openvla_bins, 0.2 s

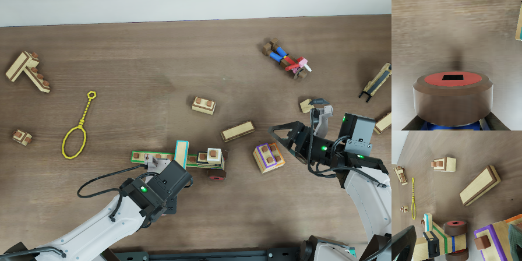R 213 17 824, -68 -27 68, 57 39 72, 74. L -99 172 849, -4 13 99, 100 4 3, 31. Camera 896, 0 -35 -94

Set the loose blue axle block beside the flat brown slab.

128 128 128 128 128 128 203 133 114 102 130 130 126 0
